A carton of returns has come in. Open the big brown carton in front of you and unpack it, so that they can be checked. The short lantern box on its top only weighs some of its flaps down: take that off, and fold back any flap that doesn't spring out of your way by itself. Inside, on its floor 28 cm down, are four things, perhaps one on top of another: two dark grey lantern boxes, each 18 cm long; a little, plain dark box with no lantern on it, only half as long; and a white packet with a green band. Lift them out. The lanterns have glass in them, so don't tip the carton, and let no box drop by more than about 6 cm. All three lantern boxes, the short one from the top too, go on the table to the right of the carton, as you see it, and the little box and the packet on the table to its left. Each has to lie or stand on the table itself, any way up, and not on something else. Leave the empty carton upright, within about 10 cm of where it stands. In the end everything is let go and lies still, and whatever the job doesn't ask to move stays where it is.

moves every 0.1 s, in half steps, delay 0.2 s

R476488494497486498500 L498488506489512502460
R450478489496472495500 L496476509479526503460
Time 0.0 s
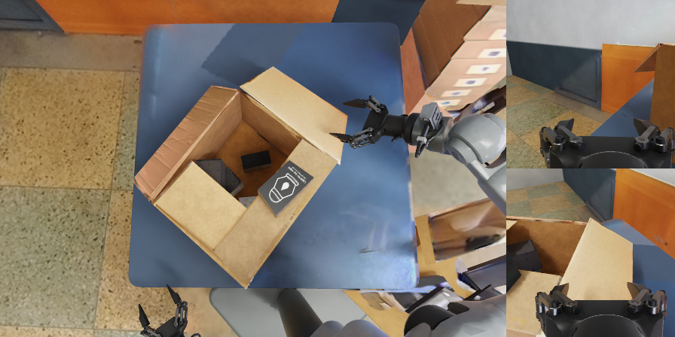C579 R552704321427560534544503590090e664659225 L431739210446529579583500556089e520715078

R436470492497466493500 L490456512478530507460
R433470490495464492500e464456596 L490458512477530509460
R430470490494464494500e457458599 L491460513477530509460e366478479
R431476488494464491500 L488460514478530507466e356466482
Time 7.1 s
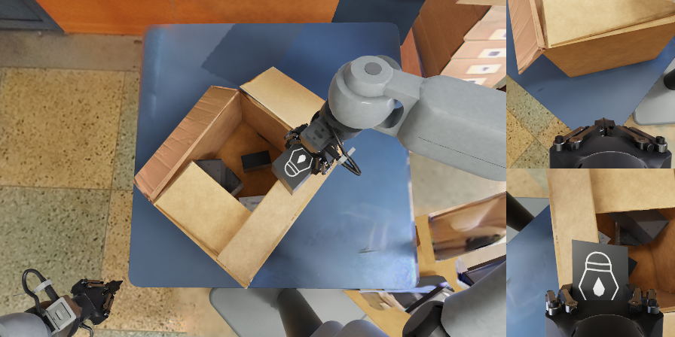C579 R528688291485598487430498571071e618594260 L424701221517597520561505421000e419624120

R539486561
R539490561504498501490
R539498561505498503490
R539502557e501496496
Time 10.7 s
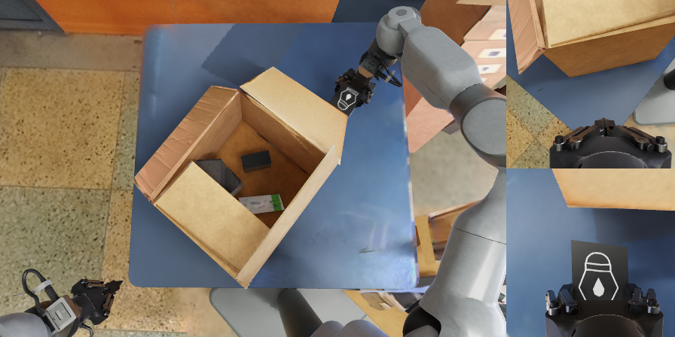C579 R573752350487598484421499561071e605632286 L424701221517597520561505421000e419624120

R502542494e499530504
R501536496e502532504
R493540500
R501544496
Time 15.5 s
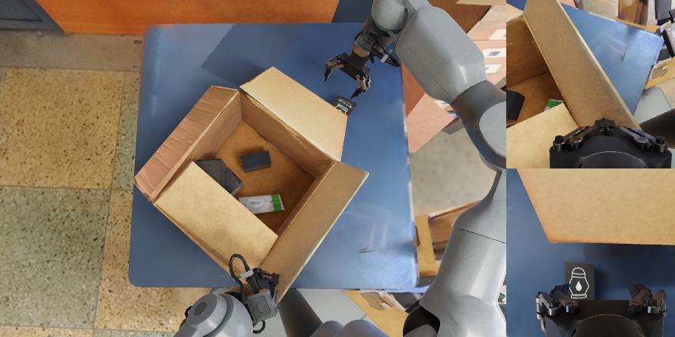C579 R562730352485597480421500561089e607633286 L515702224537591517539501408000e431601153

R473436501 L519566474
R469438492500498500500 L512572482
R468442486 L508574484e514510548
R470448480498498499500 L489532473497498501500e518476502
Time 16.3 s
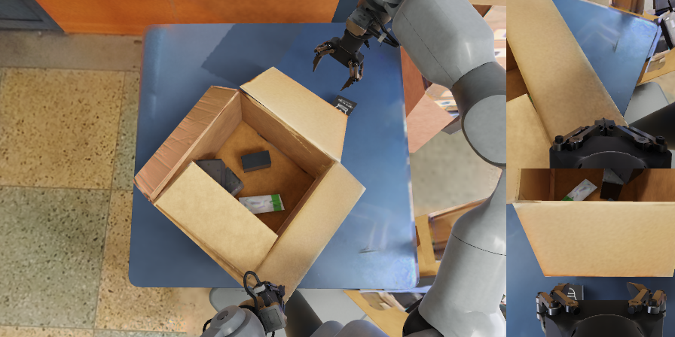C579 R549708347479595476422498562089e593613282 L518718214536592516540500408000e436597158

R469482449489496502500 L466458468501496503500
R462490442487498506500 L464460474501494503500
R464496438488496504500 L461460475498496503500e528464425
R462498437490496505500e544500495 L459460478498496503500e537460426
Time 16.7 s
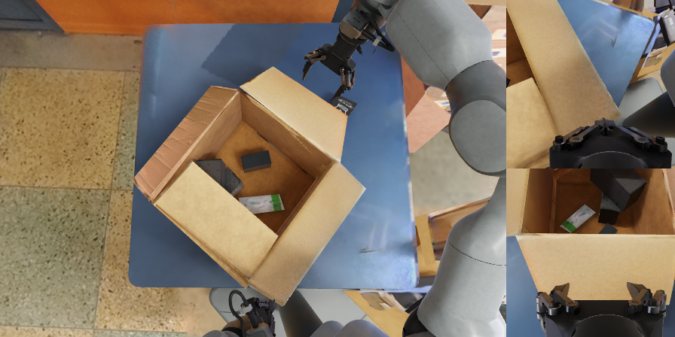C579 R541703338474591469422498562089e587605279 L511710208534593517543501410000e440588142

R460498438490498508500e559506498 L456460483499494504500
R452494435490498512500 L451460487502494504500
R459498435490498508500 L444460490503494502500e525488425
R459498435490496508500e532504495 L440460497e529486438
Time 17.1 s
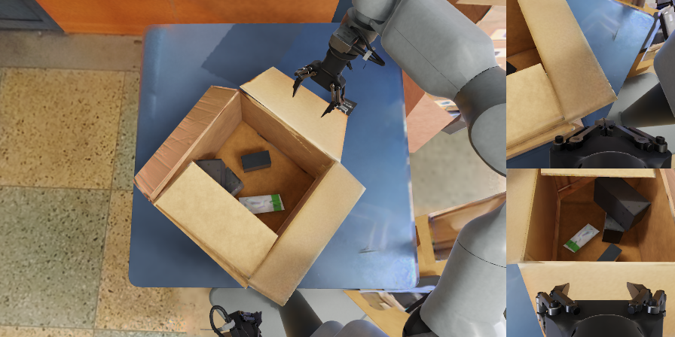C579 R534703326470588463422500562089e592604277 L502702203531594517545501411000e444583128

R459498435490496508500e534508499 L436462503501494503500
R456498435491498511500 L436466511502494504500
R461498436490498508500 L436468511503496502500
R462496434491498506500 L436468511502496501500
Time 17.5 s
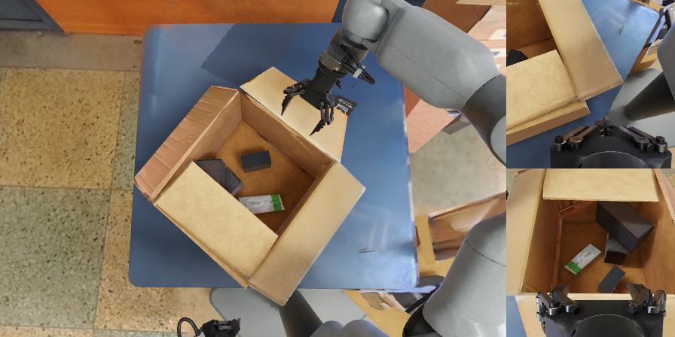C579 R526703314466584457422500562089e597603276 L490694202529594518548502412000e448582115

R461496436491498506500 L435468512502494501500
R462496434490496508500 L435468512502494501500
R461498436490496508500 L435468512502494501500e507502483
R476498460495496504500 L461480508
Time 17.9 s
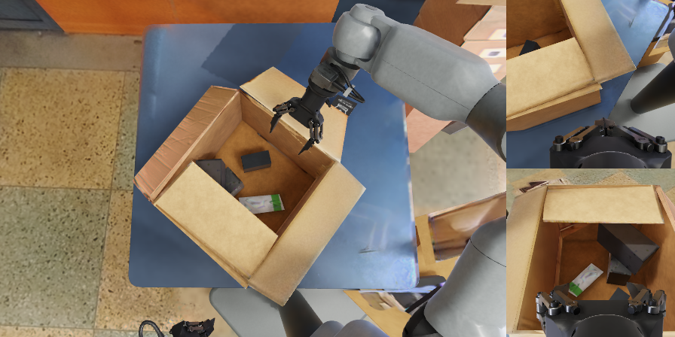C579 R519703302462579452422501563089e599602275 L477688204527594519550504414000e448583110

R478498464497496505500 L465482506
R473496461497498505500 L462482504502500501500
R476496456495498504500 L458480509
R484496473 L479488503
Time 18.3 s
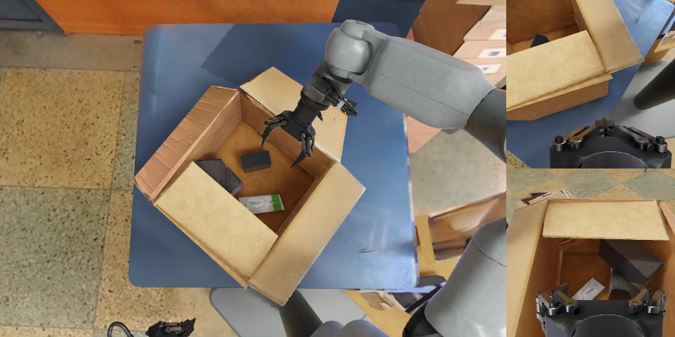C579 R513704294459575448422501562089e599602275 L468684205525595520552505414000e449584108

R486496477496496502500 L482490502500498500500
R484496477 L480490501
R486500477496498502500 L479490503502498501500
R488498478 L483492503
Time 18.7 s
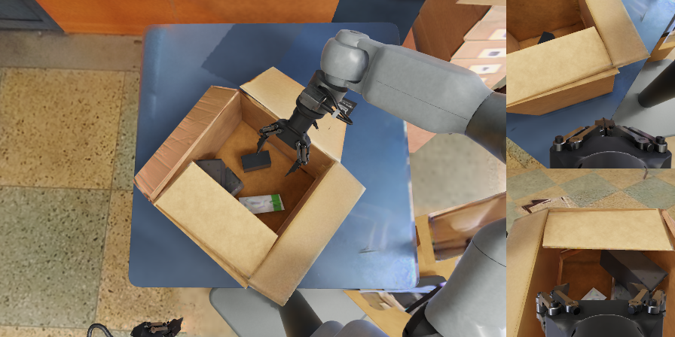C579 R510703289458573446422501563089e599602275 L463681206525595521552505415000e449584107

R489498481 L487492501
R489498481499496502500 L487494501
R488496482 L487494501
R489496483498496503500 L487494501500498500500
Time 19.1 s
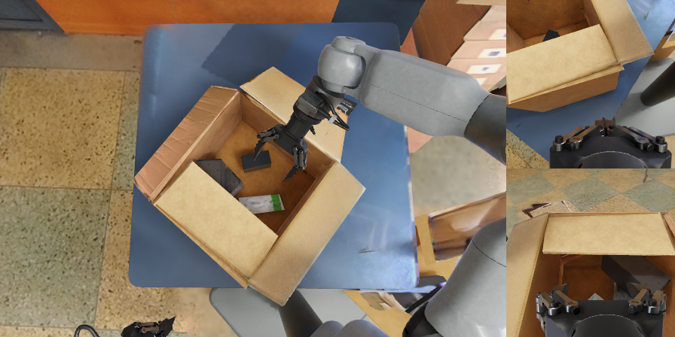C579 R509704286457572445422501563089e599602275 L459679207524595522553506415000e449584107

R493498486 L491498499
R495498490 L497500498
R495498492
R497498493
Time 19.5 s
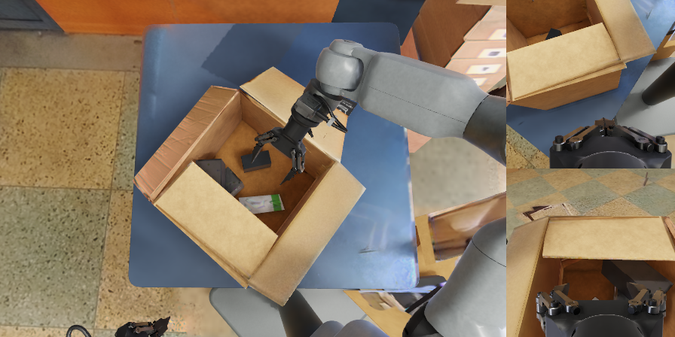C579 R508704284456571444422501563089e599602275 L457679207523595522554507416000e449584107

R497498493
R496498495
R498500496
hold
hold
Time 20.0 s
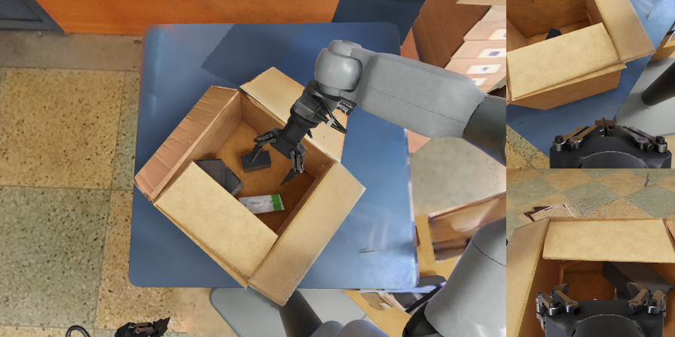C579 R507703283457571444421501562089e599602275 L457679207524595522554506416000e449584107

hold
R489518483
R478536469
R474546456
R472548455
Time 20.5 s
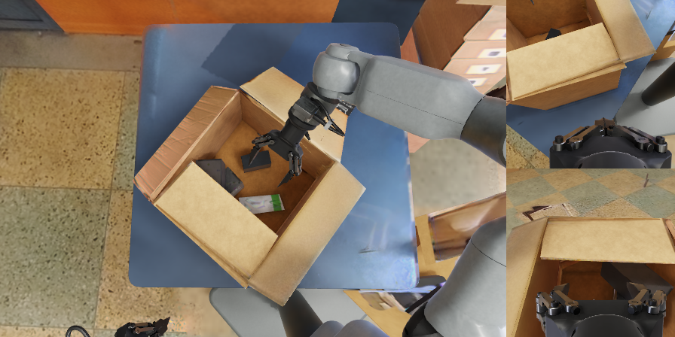C579 R505706282456571444422500562089e598603275 L457679207524595522554506416000e448584107

R472550455
R472550455
R472548455
R473548454e474518514
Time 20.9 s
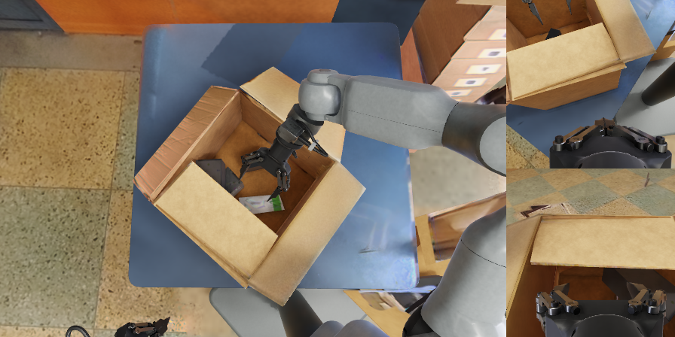C579 R499715274456570444422500562089e593604277 L457679207524595522554506416000e448584107

R473550454e473522516
R470550454
R477504461
R485458469
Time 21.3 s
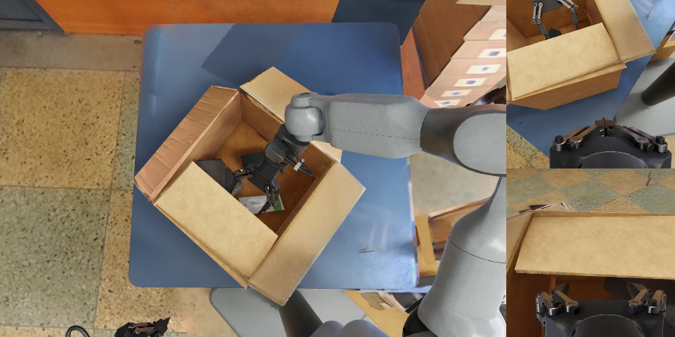C579 R493725265456570444421500562089e587607280 L457679207524595522554506416000e448584107

R479432477
R477430477
R482442481
R481442478e519482486
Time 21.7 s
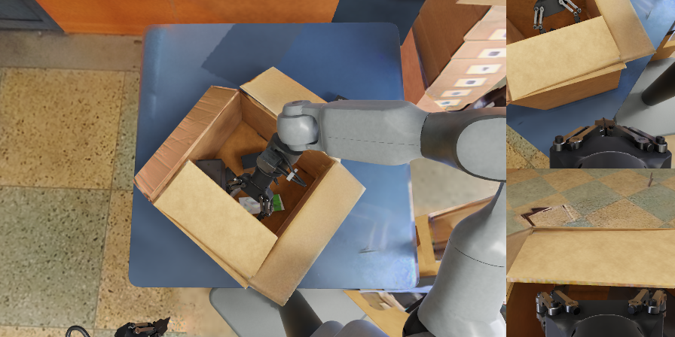C579 R489718259457570443421501562089e587603278 L457679207524595522554506416000e448584107

R479438474e520482484
R478440476
R478448476
R478452471
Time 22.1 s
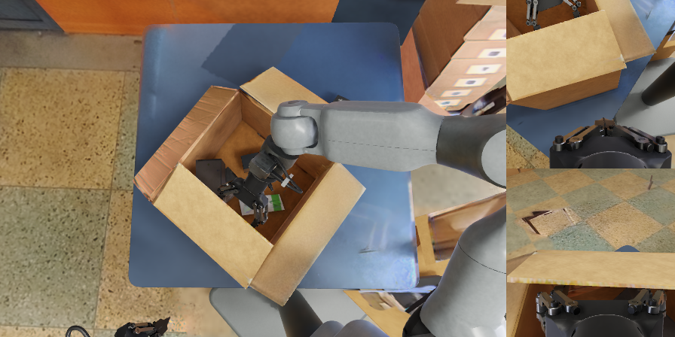C579 R486706254457570444421501562089e589599275 L457679207524595522554506416000e448584107

R474452466
R471454464
R466462456499500502500e494492494
R462470452497500505500e491498499
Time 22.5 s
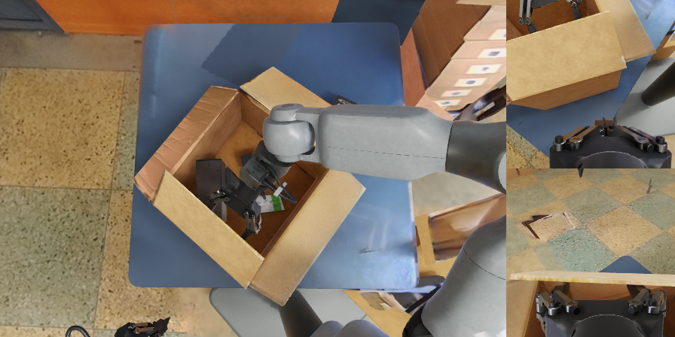C579 R481697249457570444421501562089e589595272 L457679207524595522554506416000e448584107

R461478446494500506500
R462488444496498502500
R463500443496498502500
R461508443494498501500
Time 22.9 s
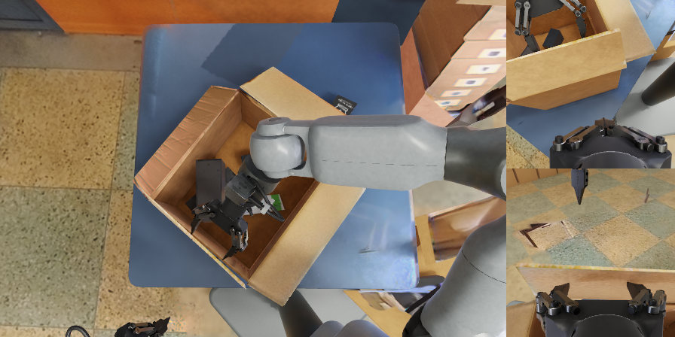C579 R473691239454567442422500562089e586594271 L457679207524595522554506416000e448584107

R463524443494498501500
R462534444e454520515
R471536450e459522516
R472540451497500501500
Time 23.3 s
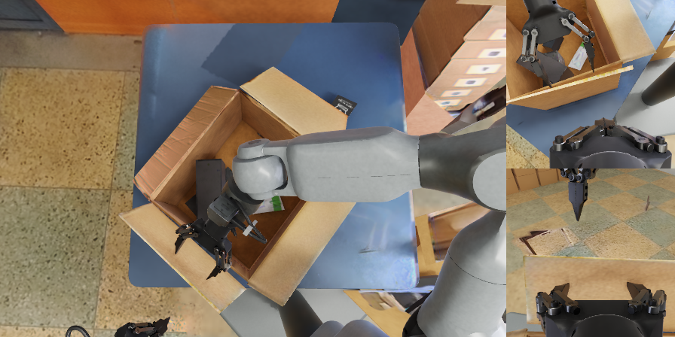C579 R464693229453565440421500562089e578595272 L457679207524595522554506416000e448584107

R472548451497500501500
R477548451496498499500
R483528496505492496500
R490512541517488492500
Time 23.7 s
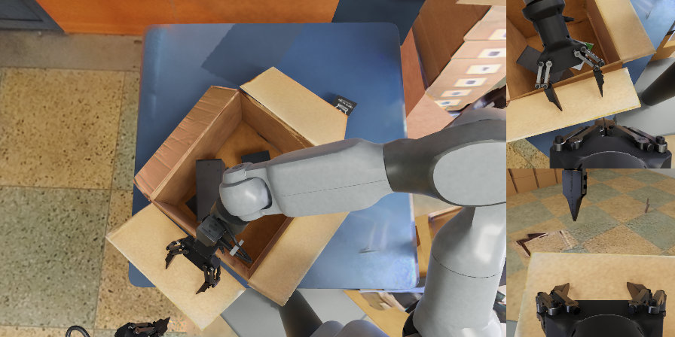C579 R458701220452563439422500562089e570598274 L457679207524595522554506416000e448584107

R484500568523490494500
R485498571524490492500
R485500574524488492500 L512504525
R485500574524488492500e472496489 L523510549
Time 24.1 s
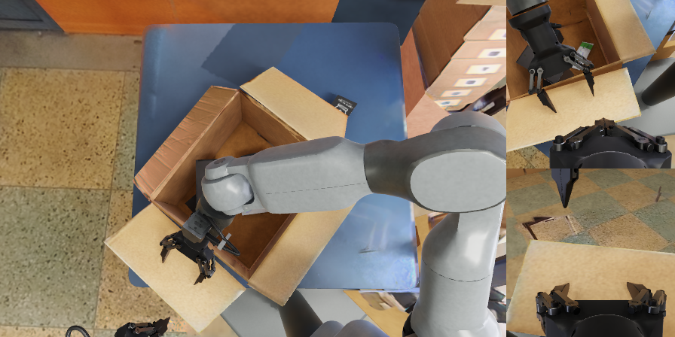C579 R456703227460571443417498555089e563598272 L457679207524595522554506416000e448584108

R488500573524488492500e473498490 L529522555
R487498568523488494500 L529532555
R495498566526486493500 L523548539
R507502567530486491500 L518560524e470518545
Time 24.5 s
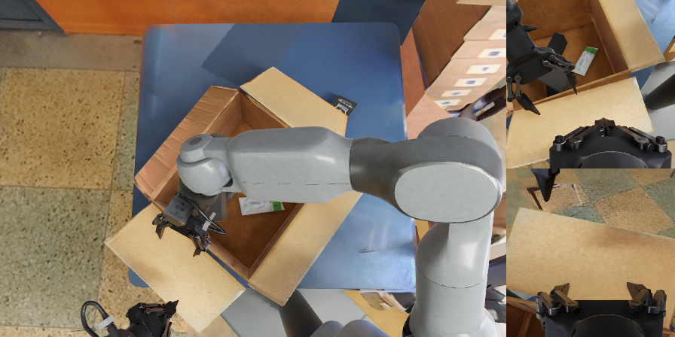C579 R455703242470583453411494546089e558596269 L462681216524595523554507416000e447582116

R509500556534488496500e497482483 L511570505e466526530
R510498543538490501500e513478484 L507572497
R516496527534490503500 L497572486
R521494526534490503500 L493570478
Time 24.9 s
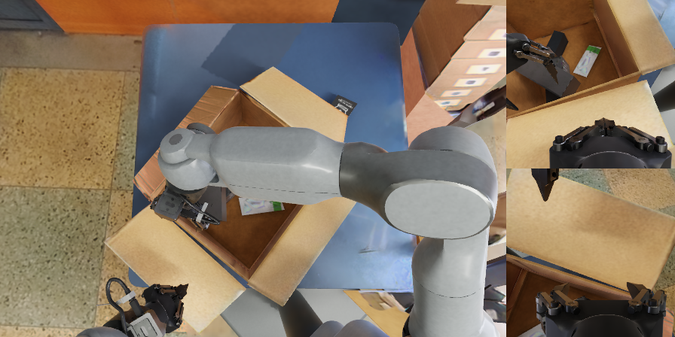C579 R456704255478593471407489535089e555592265 L463693221523595523554507416000e442585125

R526498529537490502500 L490568475
R529500529538490501500e524472478 L490568472
R533500526538490501500e525478483 L490570475e465540499
R530498517534490503500 L494570477e465544503
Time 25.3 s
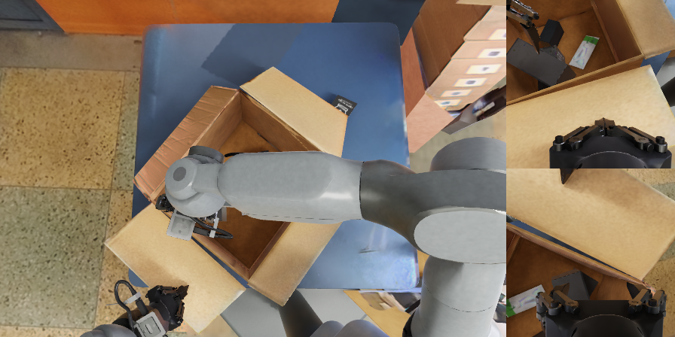C579 R460704262477597494405479524089e558586259 L461707218523595523554507416000e437590127

R530498517535490501500 L502570489
R529502521538490501500 L508572498
R527506520538490501500e507490490 L518570509
R524510518536490500500e501498498 L524566518
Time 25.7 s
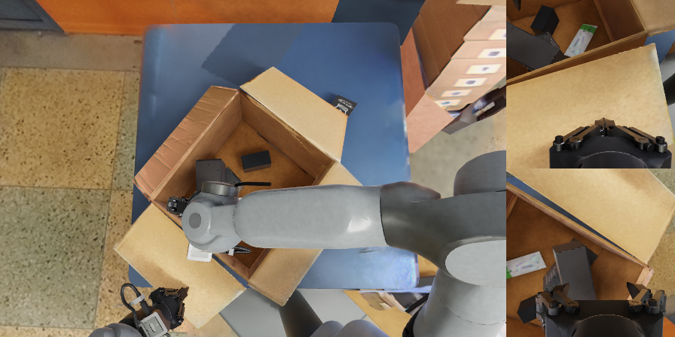C579 R466704267474595518405472511089e561581255 L459721215523595523554507416000e431597129

R516522508519490493500 L527562527e476542558
R517534514508492484500 L530558531e478546560
R506546520495498475500 L530556534
R497558519484500470500e443558547 L530556534
